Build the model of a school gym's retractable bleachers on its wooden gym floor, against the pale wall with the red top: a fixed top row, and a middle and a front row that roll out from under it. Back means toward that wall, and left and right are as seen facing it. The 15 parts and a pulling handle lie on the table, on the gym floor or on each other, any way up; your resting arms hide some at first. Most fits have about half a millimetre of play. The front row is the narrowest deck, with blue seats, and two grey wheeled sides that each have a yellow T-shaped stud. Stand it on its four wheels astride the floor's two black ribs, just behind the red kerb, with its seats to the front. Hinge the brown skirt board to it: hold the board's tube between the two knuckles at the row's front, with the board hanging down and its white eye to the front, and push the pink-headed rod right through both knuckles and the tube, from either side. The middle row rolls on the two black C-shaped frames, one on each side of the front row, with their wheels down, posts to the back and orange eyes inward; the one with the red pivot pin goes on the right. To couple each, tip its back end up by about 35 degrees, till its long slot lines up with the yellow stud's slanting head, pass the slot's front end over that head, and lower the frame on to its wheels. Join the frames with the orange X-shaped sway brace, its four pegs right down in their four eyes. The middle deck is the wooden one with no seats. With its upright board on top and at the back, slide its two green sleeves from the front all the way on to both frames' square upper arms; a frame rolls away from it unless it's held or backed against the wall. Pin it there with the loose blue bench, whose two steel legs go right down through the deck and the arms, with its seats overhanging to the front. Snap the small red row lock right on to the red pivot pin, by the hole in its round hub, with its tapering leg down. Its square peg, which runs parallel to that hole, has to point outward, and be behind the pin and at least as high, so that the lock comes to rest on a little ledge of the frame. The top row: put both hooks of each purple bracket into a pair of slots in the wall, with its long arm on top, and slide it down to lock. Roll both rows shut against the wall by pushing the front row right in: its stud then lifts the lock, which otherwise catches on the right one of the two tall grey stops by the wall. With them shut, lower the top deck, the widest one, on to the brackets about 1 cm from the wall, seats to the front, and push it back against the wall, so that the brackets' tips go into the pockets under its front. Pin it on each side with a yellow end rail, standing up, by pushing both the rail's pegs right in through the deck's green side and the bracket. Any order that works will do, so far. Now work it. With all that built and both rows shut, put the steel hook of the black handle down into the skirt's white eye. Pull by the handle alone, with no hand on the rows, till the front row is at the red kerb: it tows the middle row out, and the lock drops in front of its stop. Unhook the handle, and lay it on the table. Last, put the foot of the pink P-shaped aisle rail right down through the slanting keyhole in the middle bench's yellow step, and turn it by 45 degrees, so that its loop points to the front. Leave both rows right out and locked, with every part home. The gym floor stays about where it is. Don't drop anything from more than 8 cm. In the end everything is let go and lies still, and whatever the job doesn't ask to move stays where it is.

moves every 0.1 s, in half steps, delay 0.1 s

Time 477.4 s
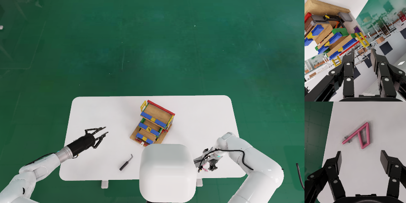C561 R589832317503600499460502592066e608701281 L439793359564542564461446574028e377709256

R495498503499464503500
R493498504499464503500
R498500504498464501500
R498500504500464500500
R492500502501464502500
